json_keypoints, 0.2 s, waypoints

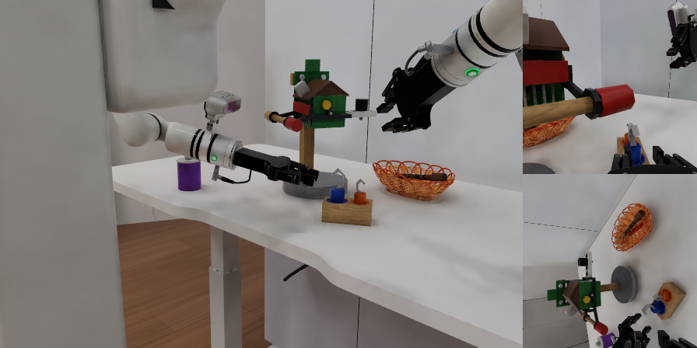R 264 -248 199, 35 78 -53, -22 -48 -85, 24. L 281 -85 76, 48 -85 -23, -87 -49 -1, 33. Camera -362 -607 282, 69 68 -24, 70 -71 0
{"right": {"points": [222.7, -341.2, 262.0, 269.1, -237.6, 217.2, 259.6, -258.7, 180.0]}, "left": {"points": [224.4, 16.6, 103.3, 258.1, -98.4, 75.8, 304.8, -72.4, 76.2]}}

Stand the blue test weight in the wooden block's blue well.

{"right": {"points": [222.6, -341.2, 261.8, 269.2, -237.4, 217.4, 259.4, -258.9, 179.5]}, "left": {"points": [221.1, 23.0, 105.1, 255.5, -91.6, 76.8, 302.0, -65.2, 77.2]}}
